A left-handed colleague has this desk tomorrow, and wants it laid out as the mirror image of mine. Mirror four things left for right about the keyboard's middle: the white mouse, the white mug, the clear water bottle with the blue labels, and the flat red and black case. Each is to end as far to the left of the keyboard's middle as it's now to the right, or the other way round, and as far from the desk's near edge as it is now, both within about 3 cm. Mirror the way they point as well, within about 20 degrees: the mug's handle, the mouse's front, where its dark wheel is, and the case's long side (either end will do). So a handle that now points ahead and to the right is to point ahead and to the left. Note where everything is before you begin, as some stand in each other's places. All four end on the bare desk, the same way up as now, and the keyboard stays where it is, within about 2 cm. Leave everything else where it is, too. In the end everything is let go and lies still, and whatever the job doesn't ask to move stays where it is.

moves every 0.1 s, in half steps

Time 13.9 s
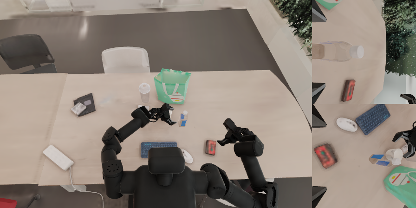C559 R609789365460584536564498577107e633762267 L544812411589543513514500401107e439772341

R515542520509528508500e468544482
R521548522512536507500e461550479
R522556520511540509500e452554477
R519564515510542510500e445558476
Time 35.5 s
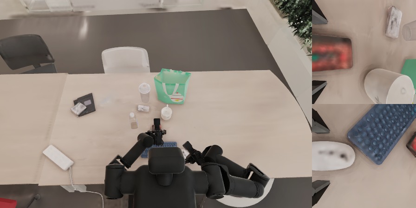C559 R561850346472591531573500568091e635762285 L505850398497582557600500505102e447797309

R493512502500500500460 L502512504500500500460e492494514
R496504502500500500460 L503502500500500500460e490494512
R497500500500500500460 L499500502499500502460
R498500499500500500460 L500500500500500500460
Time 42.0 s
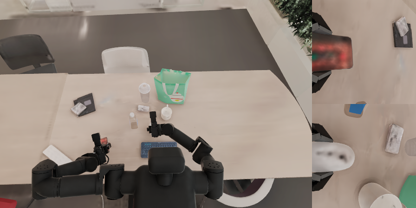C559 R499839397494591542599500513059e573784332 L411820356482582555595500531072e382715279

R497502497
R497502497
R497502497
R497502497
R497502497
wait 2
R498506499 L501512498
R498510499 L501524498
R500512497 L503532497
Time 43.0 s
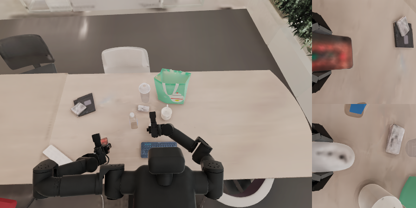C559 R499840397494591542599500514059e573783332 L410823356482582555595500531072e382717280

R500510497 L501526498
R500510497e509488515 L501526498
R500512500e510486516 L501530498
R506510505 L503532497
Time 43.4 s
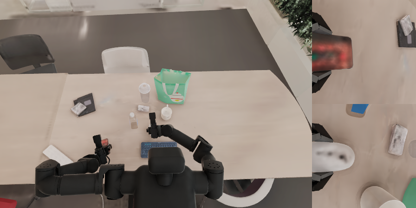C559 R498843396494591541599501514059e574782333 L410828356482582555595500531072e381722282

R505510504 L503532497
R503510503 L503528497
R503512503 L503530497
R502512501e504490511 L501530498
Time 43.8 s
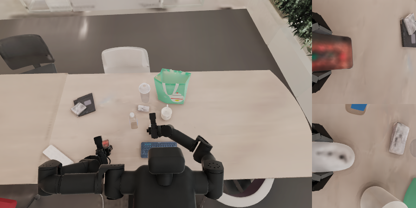C559 R498845396494591541599501514059e574782333 L410834356482582555595500531072e381726283

R500512500e504488514 L501532498
R505510504 L501532498
R505510504 L504530498
R503510503 L504528498
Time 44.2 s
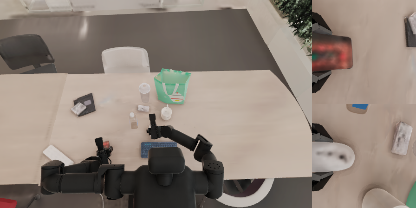C559 R498847396494591542599500514059e574781335 L410840356482582555595500531072e381731285

R503510503 L504530498
R500510500 L503532497
R500510500e502490510 L503532497
R500508497e503490512 L503524497
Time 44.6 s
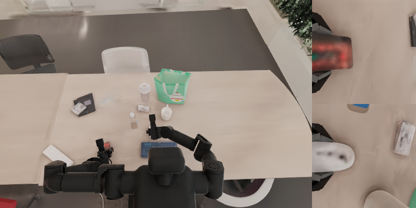C559 R498849396494591541599501514059e574781335 L410845356482582555595500531072e382736286

R506506505 L504524498
R505510504 L503528500
R505510504 L504528498
R502504501501502498527 L503516497500502500526
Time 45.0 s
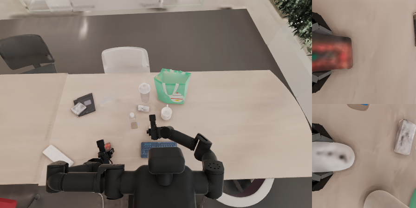C559 R498850397494591542599500514060e574780336 L410850356482582555595500531073e382740287

R502502501501500498527 L504506498500502500526
R501502498498500499524 L503502500500500500522
R501502498498500499507 L503502500500500500507
hold
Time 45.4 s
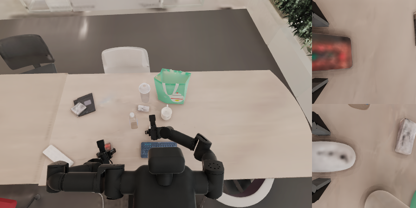C559 R498851396495591542599500514085e574780336 L411850356482582555595500531096e382740287

hold
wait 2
R501482496500500500521 L502482494500500500511
R502464491500500500521 L503466490500500500511
R511444496502500501515 L512446492500500500508
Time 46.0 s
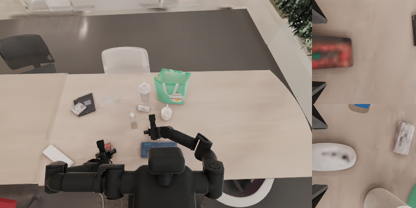C559 R499846395495591542599499514105e576779336 L411846354482582555595500530106e382737286

R520434498e539478516 L522434495
R540438511e549472519 L540438511
R554448523 L552450524
R540472517 L537470522
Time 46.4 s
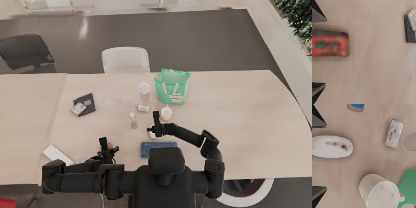C559 R506835397495591542599499514107e584775338 L418836356482582554595501531107e381732285

R514488508 L517488511
hold
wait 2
R507498513502500501500e505494504
R526490551509496502500e516476515
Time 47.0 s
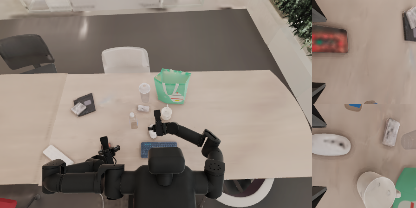C559 R507834399493590543599500515107e586773339 L419835356482582555595500530107e381733286

R550478594516494503500e532454528
R573466623520492501500e541438533
R584456626520492501500e542434531
R580452608517494501500e537440524
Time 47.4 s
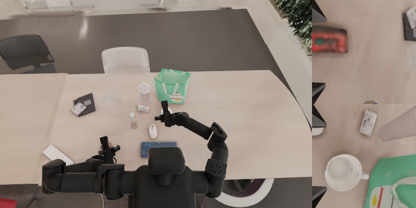C559 R520827421487584553598501521107e593763345 L419835356482582555595500530107e381733286

R556464571511498499500e524460514
R525484530e508482506
R505500504
R503504500
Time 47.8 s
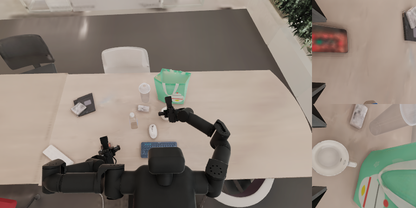C559 R525824427488582556598500521107e595759346 L420835356482582555595500530107e381733286

hold
hold
L505502504500502500500e500504503
L521508512501506498500e502516507
L541516523501510498500e505536517
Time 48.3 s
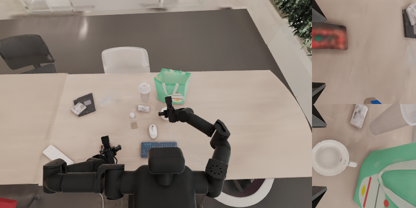C559 R525824427488582556598500521107e596759346 L423836358484582555596500528107e382736287

L562520534501514498500e510554523
L581520547503518500500e516570531
L596520553506518499500e525584533
L607520558507518498500e535596536
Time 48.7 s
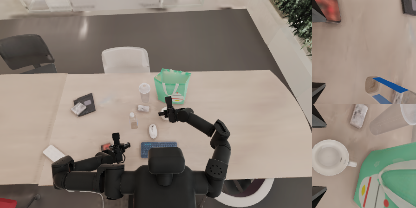C559 R525824427488582556598500521107e596759346 L440840367492581559599499515107e386750293

L614516563507518498500e547602535
L618508567508514499500e559606535
L617500568508510499500e571606533
L615496564507506501500e584602529
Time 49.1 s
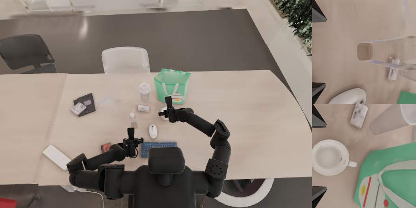C559 R525824427488582556598500521107e596759346 L464842380498577563600499505107e399771300

L604490563507502501500e594596524
L599488556e600588519
L585488548501494498500e605578513
L576490540498492499500e608566509
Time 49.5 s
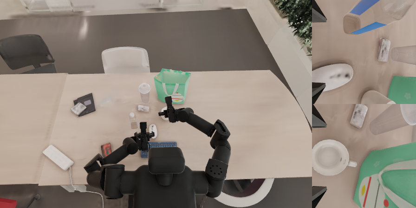C559 R525824427488582556598500521107e596759346 L484839391497576565600499506107e419788304

L566494530496492499500e606554505
L553496520493490499500e600542500
L545500511490492500500e594534498
L538504507490494500500e581524498
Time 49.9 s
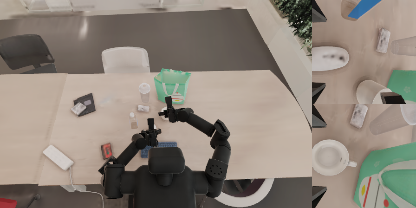C559 R525824427488582556598500521107e596759346 L495838395494579561599500510107e438797304

L529506503490494500500e565516496
L520506498491494498500e547510496
L510504498496496499500e527506496
L501504498e510502498
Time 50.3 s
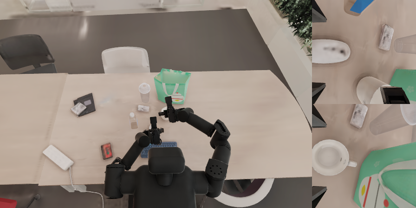C559 R525824427488582556598500521107e596759346 L499838395493582557599500513107e447798304

L500506497
L498506499
L498504499
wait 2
R499512502 L499514502
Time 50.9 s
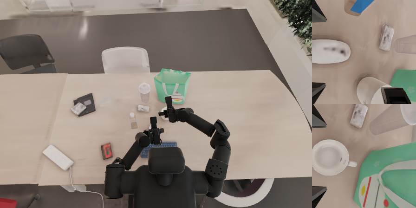C559 R525825428488582556598500521107e595759346 L499839395492582557599500514107e447799304

R499524504 L497524503
R497532503 L495528503
R496534499 L495528503
R496532502 L496528505499500502485e482494513
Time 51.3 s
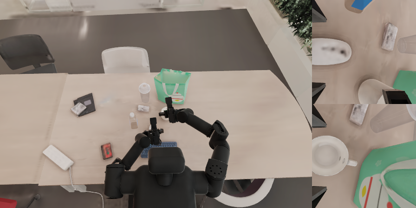C559 R526830429488582556598500521107e594760346 L499844396492582557599500514105e447798304

R494534501499498502500 L496528505497500500485e481492518
R494534501 L494524508499502502488
R497524497 L496514505
R494520498 L496514505
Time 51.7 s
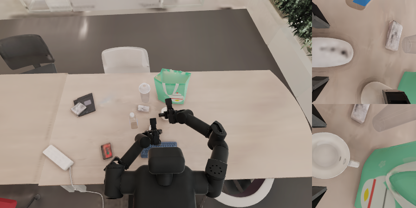C559 R526834430487582556598500522107e592762346 L498848397493582556599500513092e444797306

R493522502 L498518506
R493520499498498499460 L497514503500500500460
R495510496498498499460 L500504503500500500460e491496508
R495504496500500500460 L500498503500500500460e491496508
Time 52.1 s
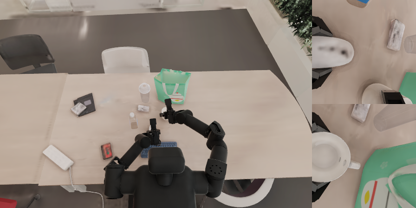C559 R525837431487582556598500522084e590762346 L498850397493582556599500513061e444797307

R497502497500500500460 L499498502502500501460
R497502497500500500460 L499500502502500501460
R495502496500500500460 L497500500500500500460
R495502496 L500500500500500500460
